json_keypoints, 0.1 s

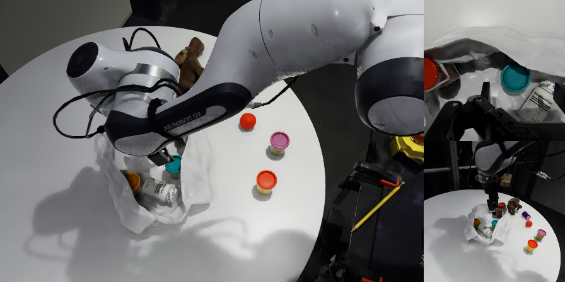R 657 43 142, -27 -17 -95, -57 82 2, 71. Camera 391 425 972, 18 -46 -87, -93 -37 0
{"arm": {"points": [690.0, 63.6, 255.4, 683.0, 6.0, 140.9, 631.4, 80.8, 142.5]}}

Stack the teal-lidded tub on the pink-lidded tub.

{"arm": {"points": [701.0, 77.5, 231.6, 692.1, 17.5, 118.6, 641.5, 92.4, 119.0]}}
